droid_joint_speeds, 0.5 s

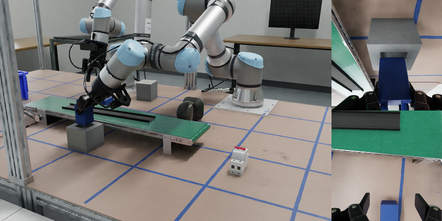R joints 93 -99 137 -145 -89 -1, 413 -213 140, 29 3 -96, 8 -100 0, 74. L joints -93 -133 -71 -63 46 -93, 734 3 136, -2 -70 -71, 100 -3 0, 46. Camera 1584 780 505, -83 -45 -32, -48 88 0

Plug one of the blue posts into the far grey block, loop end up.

[0.00, 0.00, 0.00, 0.00, 0.00, 0.00, 0.16, 0.00, -0.02, -0.02, 0.05, -0.01, 0.00, 0.94]
